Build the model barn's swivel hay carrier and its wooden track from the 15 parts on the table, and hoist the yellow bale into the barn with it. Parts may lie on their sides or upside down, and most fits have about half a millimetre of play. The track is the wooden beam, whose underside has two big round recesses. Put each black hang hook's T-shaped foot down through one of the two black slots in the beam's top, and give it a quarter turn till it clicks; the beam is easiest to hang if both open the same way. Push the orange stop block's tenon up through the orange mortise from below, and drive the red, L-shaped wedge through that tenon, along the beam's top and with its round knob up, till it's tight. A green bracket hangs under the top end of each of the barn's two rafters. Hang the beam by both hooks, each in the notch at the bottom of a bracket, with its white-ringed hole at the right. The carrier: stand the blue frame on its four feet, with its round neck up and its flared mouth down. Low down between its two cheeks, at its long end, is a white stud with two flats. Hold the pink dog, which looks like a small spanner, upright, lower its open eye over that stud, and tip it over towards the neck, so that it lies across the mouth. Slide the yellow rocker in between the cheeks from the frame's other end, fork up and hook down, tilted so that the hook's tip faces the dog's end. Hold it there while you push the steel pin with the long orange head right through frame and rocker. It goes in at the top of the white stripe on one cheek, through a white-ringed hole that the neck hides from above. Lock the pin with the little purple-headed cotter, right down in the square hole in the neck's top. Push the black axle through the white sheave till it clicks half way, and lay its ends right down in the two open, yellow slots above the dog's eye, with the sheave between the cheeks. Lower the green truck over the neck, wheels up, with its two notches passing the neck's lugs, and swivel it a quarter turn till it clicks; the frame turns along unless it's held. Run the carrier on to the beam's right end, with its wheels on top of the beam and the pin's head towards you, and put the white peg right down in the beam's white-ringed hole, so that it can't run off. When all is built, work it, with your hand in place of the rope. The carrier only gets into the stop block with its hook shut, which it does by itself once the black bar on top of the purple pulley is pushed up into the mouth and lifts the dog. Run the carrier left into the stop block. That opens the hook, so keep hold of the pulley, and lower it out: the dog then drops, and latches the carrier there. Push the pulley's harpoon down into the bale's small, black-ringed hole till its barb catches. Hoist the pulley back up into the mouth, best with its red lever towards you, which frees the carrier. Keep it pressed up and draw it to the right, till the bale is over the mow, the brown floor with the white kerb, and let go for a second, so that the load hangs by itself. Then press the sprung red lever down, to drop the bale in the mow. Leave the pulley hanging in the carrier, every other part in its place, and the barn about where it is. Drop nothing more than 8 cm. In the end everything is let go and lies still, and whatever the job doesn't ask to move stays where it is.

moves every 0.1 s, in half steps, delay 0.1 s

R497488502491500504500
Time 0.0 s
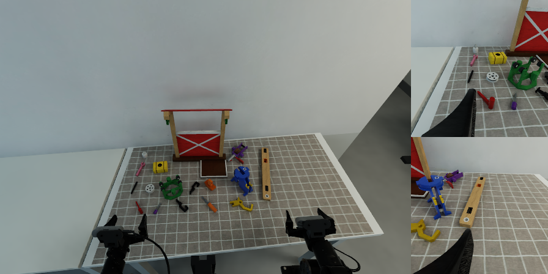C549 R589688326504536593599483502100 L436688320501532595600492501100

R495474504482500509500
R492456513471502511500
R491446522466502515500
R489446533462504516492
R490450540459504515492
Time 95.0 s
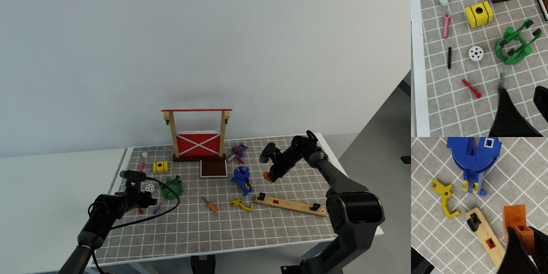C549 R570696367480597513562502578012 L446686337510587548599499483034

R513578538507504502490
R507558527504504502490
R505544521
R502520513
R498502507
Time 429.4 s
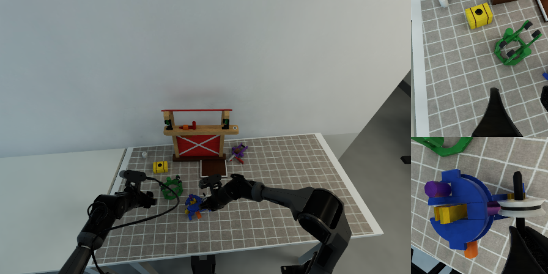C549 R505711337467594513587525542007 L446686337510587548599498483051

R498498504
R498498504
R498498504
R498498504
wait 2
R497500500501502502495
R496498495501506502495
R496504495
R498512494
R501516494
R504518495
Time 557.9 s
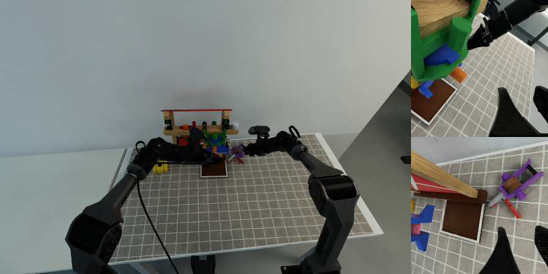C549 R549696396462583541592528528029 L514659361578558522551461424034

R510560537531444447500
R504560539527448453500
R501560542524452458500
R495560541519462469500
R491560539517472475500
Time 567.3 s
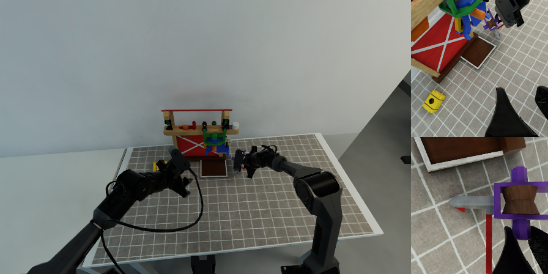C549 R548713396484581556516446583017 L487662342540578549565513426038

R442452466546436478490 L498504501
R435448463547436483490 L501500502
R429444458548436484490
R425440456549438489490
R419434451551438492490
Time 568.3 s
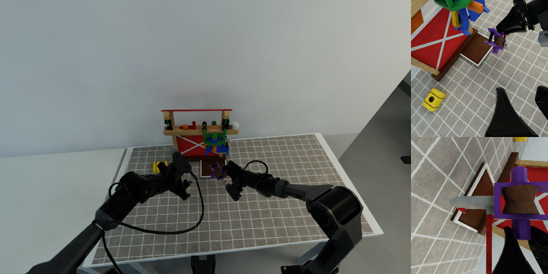C549 R519695375440548564452414518017 L486664342538579549565515425038

R415406411551442512490
R417404412549444516490
R427404427541450519490
R436406443537454520490
R453418480529468519490
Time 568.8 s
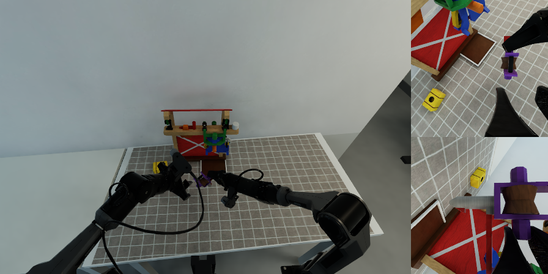C549 R502679358415525546460412473017 L486664342538578549565515425038

R466426511520478517490
R481448519511490514490
R493472515503496508490
R499486508
R500488507
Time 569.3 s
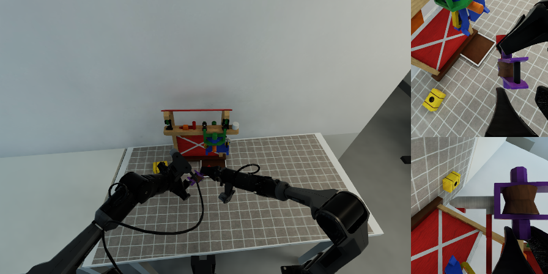C549 R496670357408515536470414459017 L486664342538578549565515425038

R500488507
R500488507
R500488507
R500488507
R500488507
R500490507
R501492504
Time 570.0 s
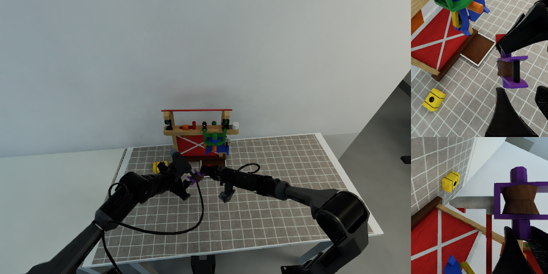C549 R496669358408514536471414459017 L486664342538578549565515425038

R500496503
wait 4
L507514510
L515526517499498498500
L518532521
L516532518
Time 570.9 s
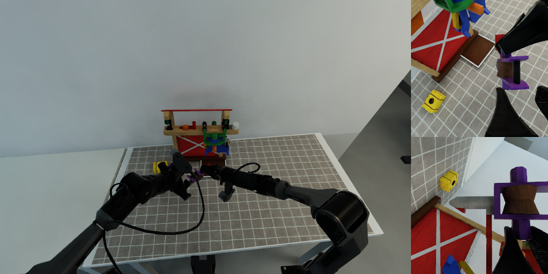C549 R496669358408513536471414459017 L487665343539578550565515426038

L513530515
L512526513497498500500
L512526513
L511526514
L509524513
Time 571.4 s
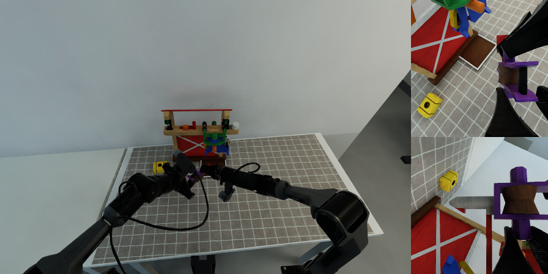C549 R496668358408513536471413459017 L490669345539577550566514426038

L509524513
L510522510
L509518508
L505514506
L504512505498500501463
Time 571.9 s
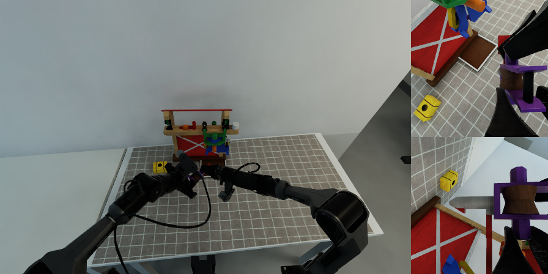C549 R496668358408513536471413459017 L491671346539577550566514426038

L502512503498500501463
L502512503498500501477
L502512503498500501480
L502510503498500501480
L502512503498500501480
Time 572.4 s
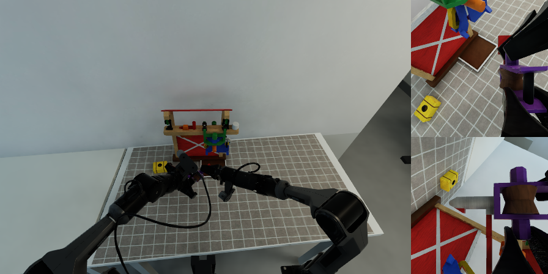C549 R496669358408513536471414459017 L491671347539577550566514426022

L501512502
L501510502
L501510502
L501510502
L501510502
L501510502
L501510502
L501510502
L501508502
L500508500
L500508500
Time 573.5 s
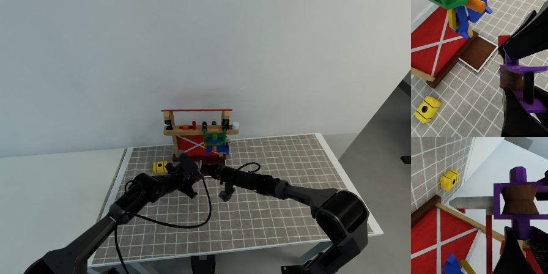C549 R496669359408513537471413459016 L491671347539577550566514427022

L500508500
L500508500
L500508500
L500508500
L500508500
L500508500
L499506498
L499506498
L499506498
L499506498
L499506498
L499506498
L499506498
L499504498
R499498498501500502514 L499504498
R499498498501500502510
R523498488500500500507
R550496480 L499496498
R569494472 L497496500
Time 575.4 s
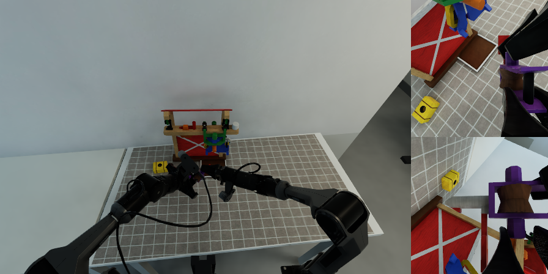C549 R497669358408514537471413461026 L492673347539578549566514426022

R577490466500500500500 L496494501
R578496465481506504500 L497492502
R582510467460516507500 L499480506
R573518468442520513500 L503482490510512507490
R562522469435524516500 L507488472516524518490
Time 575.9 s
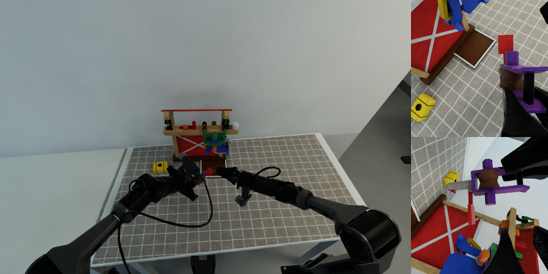C549 R512664352409511540476407472026 L492675346538580547565513425022

R550526473431524518500 L509490466527538530490
R542528476430524519500 L512484466535548534490
R535530477429524522500 L512472476545552534490
R529530476429522522500 L514464485548554532490
R525530477431522524500 L514456495551554529490
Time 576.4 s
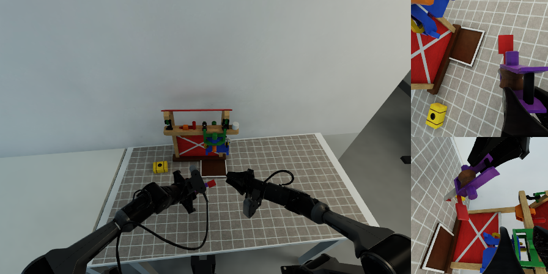C549 R520664346413515547494402520026 L492680339532582548537536414022

R522528479429522525500 L516452501555554527490
R516528478429522525500 L518446507557554527490
R513528481430522527500 L519442509557554527490
R507530480430520527500 L518438511558552524490
R506528481431520528500 L519436513558550524490
